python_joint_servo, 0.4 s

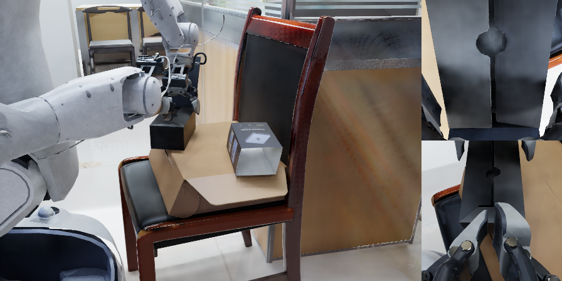R joints -81 -92 40 -79 -85 -28 26, 308 259 221, 19 89 -41, 98 -21 0, 5. L joints 3 -41 64 -70 70 -28 34, 338 392 157, -8 -40 -91, -98 20 0, 118. Camera 369 -723 532, 6 92 -38, 100 -7 -1
right.servo_j([-1.417, -1.608, 0.697, -1.386, -1.489, -0.489, 0.449])
right.gripper.move(0.005)
left.servo_j([0.060, -0.714, 1.118, -1.213, 1.213, -0.481, 0.598])
left.gripper.move(0.118)

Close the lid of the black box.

right.servo_j([-1.493, -1.489, 0.750, -1.615, -1.417, -0.527, 0.556])
right.gripper.move(0.030)
left.servo_j([-0.134, -0.624, 1.165, -1.351, 1.258, -0.567, 0.571])
